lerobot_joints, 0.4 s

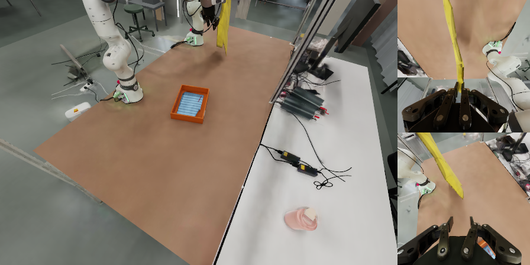R joints 24 -5 19 -109 26 123 -41, 392 -31 426, 2 49 -87, 97 -23 -11, 50. L joints -29 -4 -22 -80 28 49 54, 325 329 580, -3 58 -81, -100 -1 3, 11. Camera 873 -1142 877, -24 53 -81, 88 48 5
{"right_j1.pos": 24.1, "right_j2.pos": -4.5, "right_j3.pos": 19.5, "right_j4.pos": -108.9, "right_j5.pos": 26.2, "right_j6.pos": 123.1, "right_j7.pos": -41.0, "right_grip.pos": 57, "left_j1.pos": -29.4, "left_j2.pos": -4.2, "left_j3.pos": -21.9, "left_j4.pos": -80.3, "left_j5.pos": 27.6, "left_j6.pos": 49.0, "left_j7.pos": 53.8, "left_grip.pos": 13}

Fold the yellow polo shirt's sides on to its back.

{"right_j1.pos": 25.1, "right_j2.pos": 3.1, "right_j3.pos": 19.2, "right_j4.pos": -99.9, "right_j5.pos": 40.2, "right_j6.pos": 128.1, "right_j7.pos": -64.6, "right_grip.pos": 57, "left_j1.pos": -32.6, "left_j2.pos": 3.9, "left_j3.pos": -24.4, "left_j4.pos": -67.6, "left_j5.pos": 34.7, "left_j6.pos": 41.4, "left_j7.pos": 53.1, "left_grip.pos": 0}
